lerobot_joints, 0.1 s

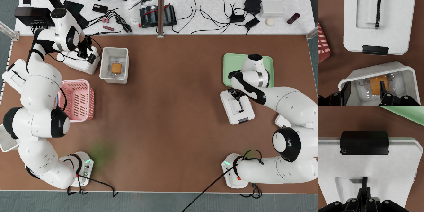R joints -3 12 5 -126 -7 114 -11, 433 -534 128, -38 -12 -92, 31 -95 -1, 8. L joints -27 28 23 -84 -13 109 -76, 676 434 264, -2 0 -100, 96 -27 -2, 51. Camera 142 -3 1302, 19 0 -98, 1 -100 0
{"right_j1.pos": -3.2, "right_j2.pos": 11.7, "right_j3.pos": 5.1, "right_j4.pos": -125.8, "right_j5.pos": -7.4, "right_j6.pos": 114.4, "right_j7.pos": -10.6, "right_grip.pos": 9, "left_j1.pos": -27.0, "left_j2.pos": 28.3, "left_j3.pos": 23.3, "left_j4.pos": -84.1, "left_j5.pos": -12.5, "left_j6.pos": 108.7, "left_j7.pos": -75.7, "left_grip.pos": 57}

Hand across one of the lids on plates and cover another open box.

{"right_j1.pos": -1.7, "right_j2.pos": 11.1, "right_j3.pos": 6.0, "right_j4.pos": -122.6, "right_j5.pos": -0.7, "right_j6.pos": 110.0, "right_j7.pos": 1.9, "right_grip.pos": 0, "left_j1.pos": -31.8, "left_j2.pos": 24.1, "left_j3.pos": 23.5, "left_j4.pos": -89.2, "left_j5.pos": -10.5, "left_j6.pos": 110.8, "left_j7.pos": -83.5, "left_grip.pos": 57}
